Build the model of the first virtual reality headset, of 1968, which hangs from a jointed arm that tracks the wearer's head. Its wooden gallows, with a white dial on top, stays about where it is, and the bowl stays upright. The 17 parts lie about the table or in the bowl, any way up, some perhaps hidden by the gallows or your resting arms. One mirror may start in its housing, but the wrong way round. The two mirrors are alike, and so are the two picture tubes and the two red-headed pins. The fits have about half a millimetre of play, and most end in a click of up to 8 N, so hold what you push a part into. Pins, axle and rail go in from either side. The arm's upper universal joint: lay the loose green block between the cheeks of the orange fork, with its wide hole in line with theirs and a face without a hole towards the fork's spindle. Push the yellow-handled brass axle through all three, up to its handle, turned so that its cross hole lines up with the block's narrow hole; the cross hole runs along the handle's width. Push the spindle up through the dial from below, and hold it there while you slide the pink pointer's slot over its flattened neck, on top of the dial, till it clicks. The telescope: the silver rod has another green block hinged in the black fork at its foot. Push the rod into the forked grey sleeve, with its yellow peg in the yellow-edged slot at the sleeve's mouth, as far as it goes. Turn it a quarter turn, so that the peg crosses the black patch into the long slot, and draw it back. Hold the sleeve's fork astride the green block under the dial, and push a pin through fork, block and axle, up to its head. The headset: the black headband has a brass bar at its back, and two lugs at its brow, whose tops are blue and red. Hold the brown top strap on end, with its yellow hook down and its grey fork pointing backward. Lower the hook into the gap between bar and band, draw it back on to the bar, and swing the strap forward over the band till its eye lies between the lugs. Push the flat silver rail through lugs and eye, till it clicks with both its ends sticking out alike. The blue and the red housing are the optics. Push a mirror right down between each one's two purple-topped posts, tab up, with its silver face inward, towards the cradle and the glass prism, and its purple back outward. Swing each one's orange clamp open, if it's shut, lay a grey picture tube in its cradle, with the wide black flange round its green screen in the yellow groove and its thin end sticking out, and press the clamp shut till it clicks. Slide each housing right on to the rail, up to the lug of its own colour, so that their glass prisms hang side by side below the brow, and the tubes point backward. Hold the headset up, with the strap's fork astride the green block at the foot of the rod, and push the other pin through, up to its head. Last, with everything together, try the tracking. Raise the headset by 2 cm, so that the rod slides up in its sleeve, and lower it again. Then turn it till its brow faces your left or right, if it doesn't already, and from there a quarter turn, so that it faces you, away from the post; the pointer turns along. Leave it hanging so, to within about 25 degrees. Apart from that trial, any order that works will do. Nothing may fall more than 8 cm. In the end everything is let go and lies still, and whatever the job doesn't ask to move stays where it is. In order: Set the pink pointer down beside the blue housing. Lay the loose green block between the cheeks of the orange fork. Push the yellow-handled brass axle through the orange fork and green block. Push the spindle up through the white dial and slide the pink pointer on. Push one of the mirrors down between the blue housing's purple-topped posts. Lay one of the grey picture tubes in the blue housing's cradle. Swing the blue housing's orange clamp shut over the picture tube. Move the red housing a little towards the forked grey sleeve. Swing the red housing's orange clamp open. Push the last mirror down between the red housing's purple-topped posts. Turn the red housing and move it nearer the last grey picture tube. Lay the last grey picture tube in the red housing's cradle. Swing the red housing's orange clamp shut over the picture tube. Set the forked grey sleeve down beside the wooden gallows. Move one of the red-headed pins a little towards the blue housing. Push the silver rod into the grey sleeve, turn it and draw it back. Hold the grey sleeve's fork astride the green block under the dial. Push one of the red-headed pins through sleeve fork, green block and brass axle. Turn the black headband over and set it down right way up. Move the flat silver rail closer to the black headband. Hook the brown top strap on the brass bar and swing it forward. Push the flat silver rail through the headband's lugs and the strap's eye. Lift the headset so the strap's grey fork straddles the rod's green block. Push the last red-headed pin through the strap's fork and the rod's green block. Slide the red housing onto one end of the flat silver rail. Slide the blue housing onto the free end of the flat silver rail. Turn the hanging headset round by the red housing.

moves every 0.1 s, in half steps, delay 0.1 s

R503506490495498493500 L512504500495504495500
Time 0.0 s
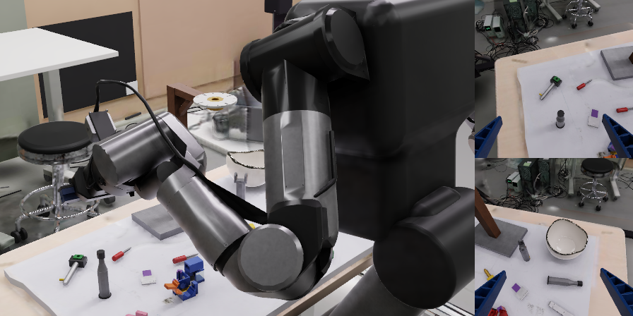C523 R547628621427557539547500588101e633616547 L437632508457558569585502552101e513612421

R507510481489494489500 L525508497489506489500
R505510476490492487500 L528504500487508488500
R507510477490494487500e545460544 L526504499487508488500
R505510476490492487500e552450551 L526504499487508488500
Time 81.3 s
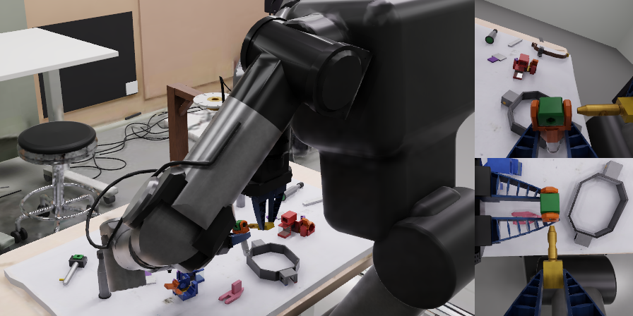C523 R514656524499600499570501571020e537563581 L504668536574521564567465435022e478612448

R495504505
R495504505
R495504507
R495506507
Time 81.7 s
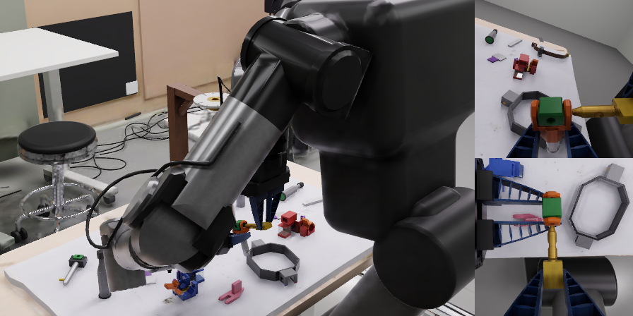C523 R513657524498600499570502571020e537563581 L504668536574521564567465435022e478612448

R495506507
R495506507
R495506509
R497504506
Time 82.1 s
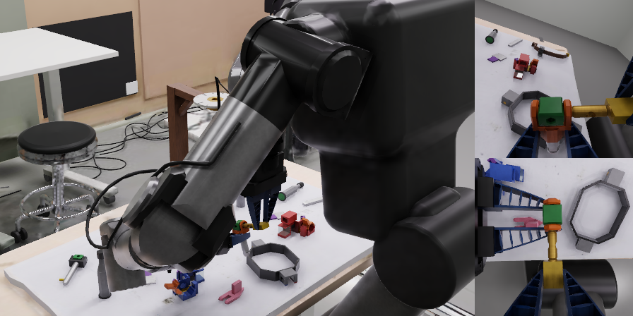C523 R511657526498600499570502572020e537563581 L504668536574521564567465435022e478612448

R499504504
R502504502
R502504502
R500504502
R500504502
R500500500
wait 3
R495502505
R491504509
R491504511
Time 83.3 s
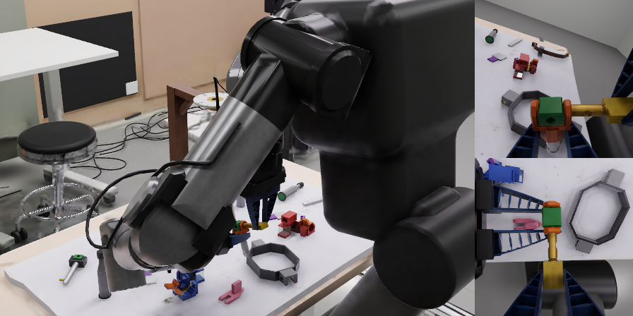C523 R511658526499600499570501571020e537563581 L504668536574521564567465434022e478612448

R493506509
R493506507
R493504507
R495504505
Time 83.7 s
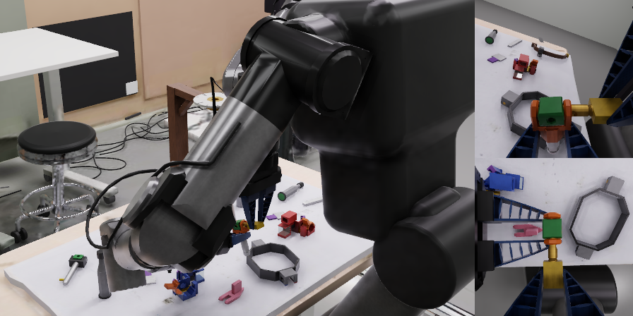C523 R509658528499600500570501571020e538564582 L504668536574521564567465435022e478612448

R495504505
R495504507
R495504507
R493504509
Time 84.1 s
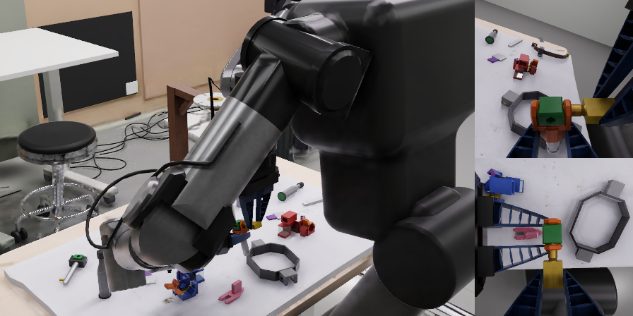C523 R508659529499600499570501571020e538564582 L504668536574521564567465435022e478612448

R493504509
R495504507
R495504507
R495504507
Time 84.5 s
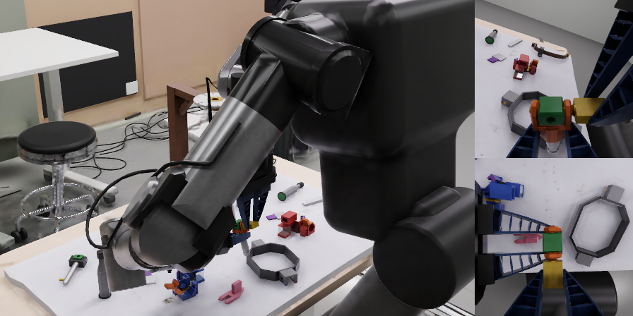C523 R507660530499600499570501571020e538564582 L504668536574521564567465435022e478612448

R497504506
R498502504
R499502504
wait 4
R500500502502500498514
R500500502502500498512
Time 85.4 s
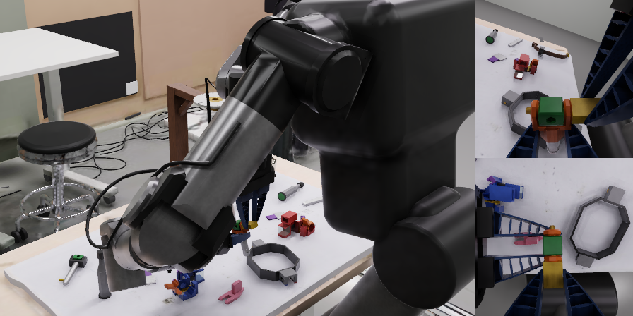C523 R506660531499600499570501571021e538564583 L504668536574521564567465435022e478612448

R500500502502500500510
hold
hold
hold
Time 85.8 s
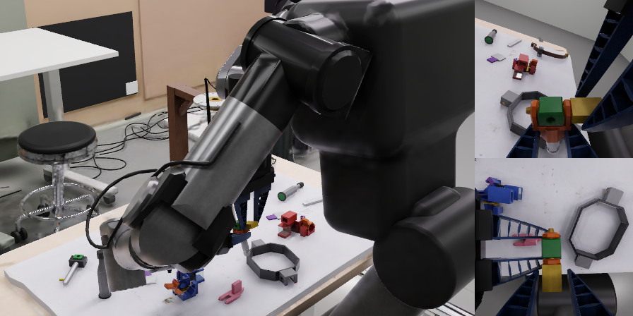C523 R506660531499600500570501571030e538564582 L504668536574521564567465434022e478612448

R500488500
R500476498498504500500
R496468498
R496468499498504502500
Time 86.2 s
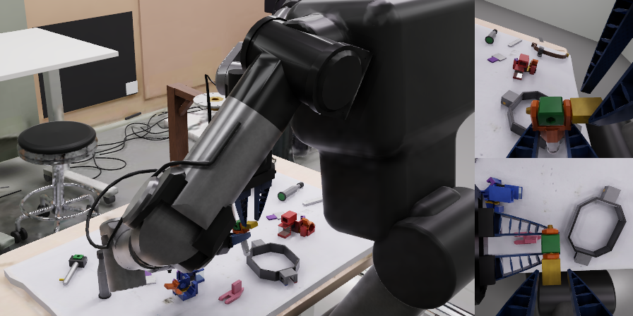C523 R507657531499600499571501570030e538562583 L504668536574521564567465434022e478612448

R498468500498504502500
R498468500500506502500
R496486498498514502500 L493506491491496505490
R497504496494522501500 L486514484483492510490
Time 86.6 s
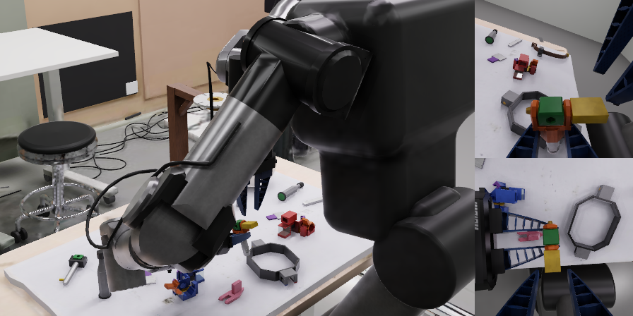C523 R506652531498600499575502566030e539560585 L504668537572523565569465436022e478611446

R499514496494524503500 L485520474478492511490
R498518498494524503500 L487518476478492511490e479464463
R501520496494524501500 L485518476478492511490e478462467
R500520498494524501500 L487516474478492511490
